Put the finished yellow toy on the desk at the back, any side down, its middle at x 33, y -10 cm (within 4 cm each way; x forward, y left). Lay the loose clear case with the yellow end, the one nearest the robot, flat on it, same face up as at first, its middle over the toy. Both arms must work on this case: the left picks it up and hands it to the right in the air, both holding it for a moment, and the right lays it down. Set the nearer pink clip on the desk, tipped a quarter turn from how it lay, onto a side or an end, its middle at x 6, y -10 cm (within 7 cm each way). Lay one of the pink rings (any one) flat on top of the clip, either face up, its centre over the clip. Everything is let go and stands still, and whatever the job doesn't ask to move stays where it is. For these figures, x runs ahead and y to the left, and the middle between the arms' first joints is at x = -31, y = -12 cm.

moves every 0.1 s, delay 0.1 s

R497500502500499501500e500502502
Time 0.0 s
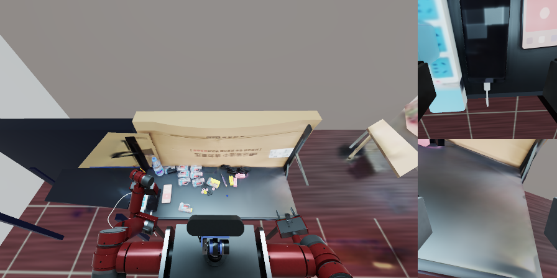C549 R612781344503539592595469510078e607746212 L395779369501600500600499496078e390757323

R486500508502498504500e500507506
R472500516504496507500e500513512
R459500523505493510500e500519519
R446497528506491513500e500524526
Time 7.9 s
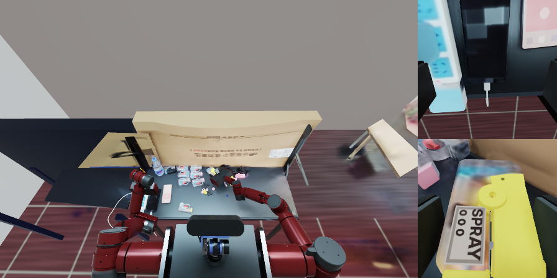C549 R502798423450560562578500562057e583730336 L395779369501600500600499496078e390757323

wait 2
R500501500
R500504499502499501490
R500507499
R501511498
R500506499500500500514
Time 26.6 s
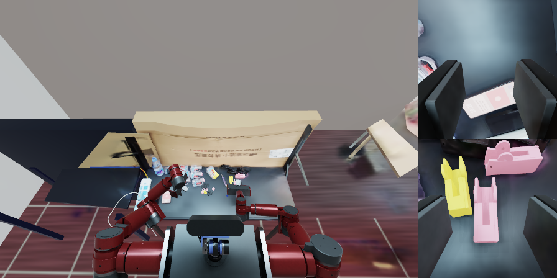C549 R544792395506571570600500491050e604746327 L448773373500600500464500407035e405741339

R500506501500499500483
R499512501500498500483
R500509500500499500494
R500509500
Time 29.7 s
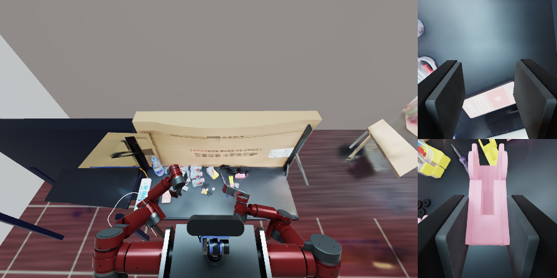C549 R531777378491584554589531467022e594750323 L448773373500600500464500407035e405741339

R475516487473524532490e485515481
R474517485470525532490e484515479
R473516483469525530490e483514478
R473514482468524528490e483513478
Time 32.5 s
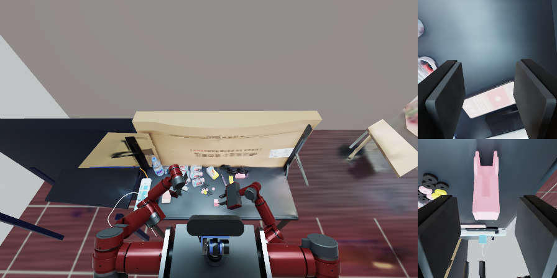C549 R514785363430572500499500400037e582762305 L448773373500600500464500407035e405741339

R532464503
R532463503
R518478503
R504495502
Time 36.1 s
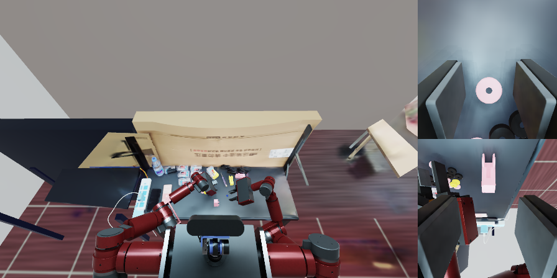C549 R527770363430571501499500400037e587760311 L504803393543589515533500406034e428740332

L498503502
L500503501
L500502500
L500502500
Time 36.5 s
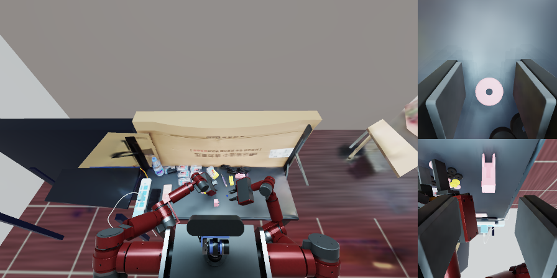C549 R527770363430571501499500400037e587760311 L504804394543589515533500406034e427739334

L500502500
hold
hold
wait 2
L500500500500500500482
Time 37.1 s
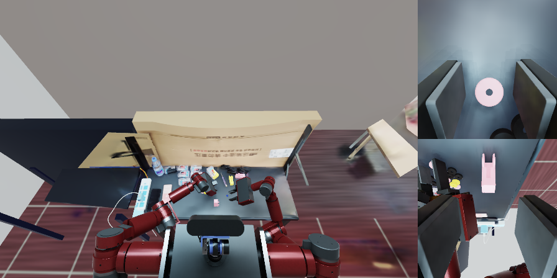C549 R527770363430571501499500400037e587760311 L504805394543589515533500406034e427739333

L500500500500500500482
L500500500500500500494
hold
hold
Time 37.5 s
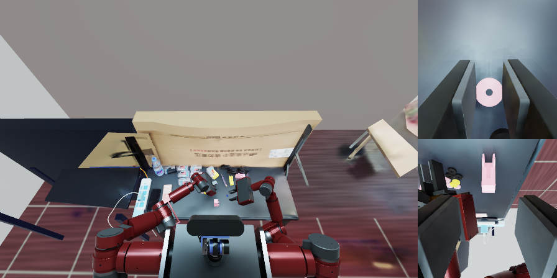C549 R527770363430571501499500400037e587760311 L504805394543589515533500406018e427740333

hold
L500479489
L500458479
L501452477
L500452476
L500474487
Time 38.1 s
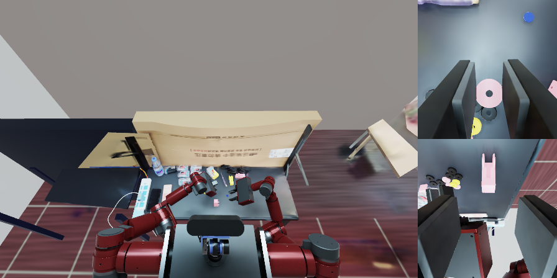C549 R527770363430572501499500400037e587760311 L504788385542589515533500406018e425743332

L501494498
hold
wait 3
L506499483501508500500e495502501
L515500447501522500500e486505502
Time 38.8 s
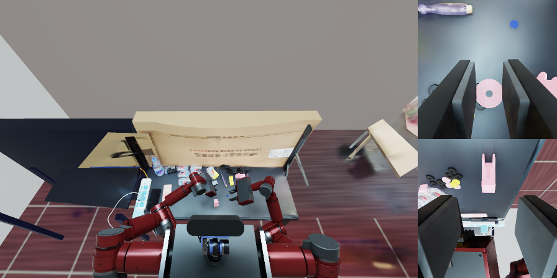C549 R527770363430572501499500400037e587760311 L504783381543589514531500405018e424744332

L512504438500524500500e484506502
L502505469499512500500e491503501
L499502495
hold
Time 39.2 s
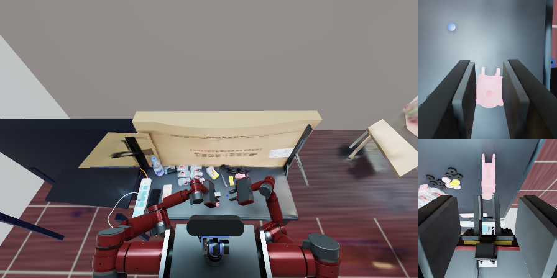C549 R527770363430572501499500400037e587760311 L508784364546589503507500400018e419746333

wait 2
L500505500
L500509499
L499506499500500501512e506508491
L499502500500500501512e507506492
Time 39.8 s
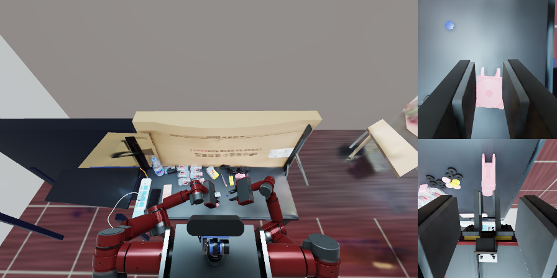C549 R527770363430572501499500400037e587760311 L508786364545589504507500400022e419746332

L503500498
hold
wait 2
L492485500
L485470499
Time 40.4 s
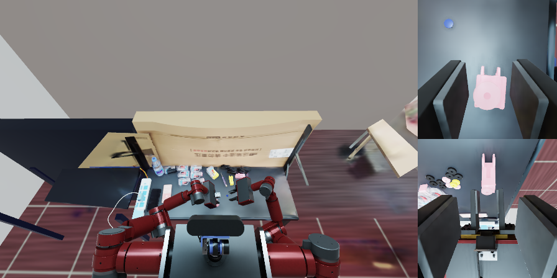C549 R527770363430572501499500400037e587760311 L507785363545589503507500400030e421747330

L483466500e501499501
L484465500e504499499
L494480499
L499495501
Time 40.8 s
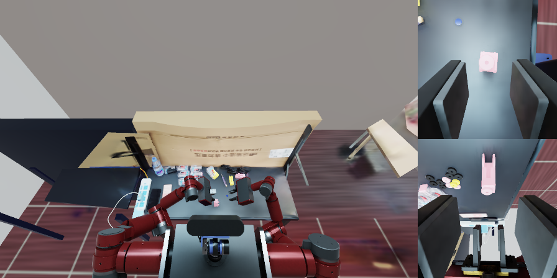C549 R527770363430572501499500400037e587760311 L500772363545589503507500400030e421746331

hold
hold
hold
hold
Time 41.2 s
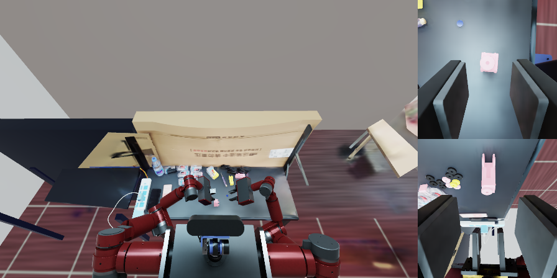C549 R527770363430572501499500400037e587760311 L500772363545589503507500400030e421746332

hold
hold
hold
hold
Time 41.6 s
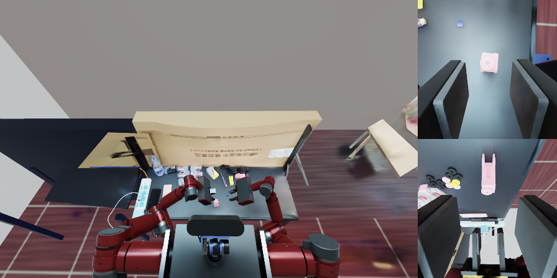C549 R527770363430572501499500400037e587760311 L500772363545589503507500400030e421746332

hold
hold
hold
hold
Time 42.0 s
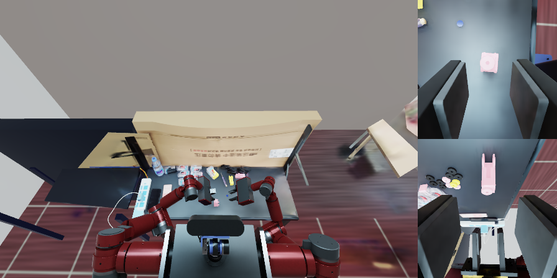C549 R527770363430572501499500400037e587760311 L500772363545589503507500400030e421746332

done
